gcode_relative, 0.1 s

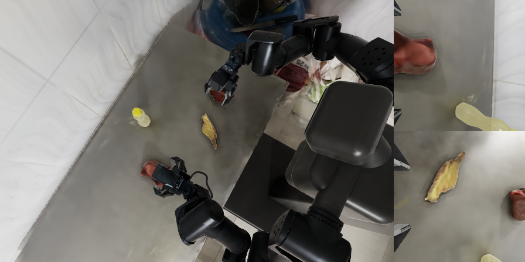R 386 -81 113, 7 51 -86, 100 -10 2, 70. L 415 270 99, 70 1 -72, 1 -100 0, 107. Camera 282 245 1055, 10 -18 -98, -86 -50 0

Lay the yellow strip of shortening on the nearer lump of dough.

T1 G91 G1 X-0.5 Y4.6 Z-0.6 A-0.2 B-0.1 C1.0 S68.8
T2 G91 G1 X2.1 Y2.2 Z-0.2 A0.2 B0.1 C0.4 S106.6
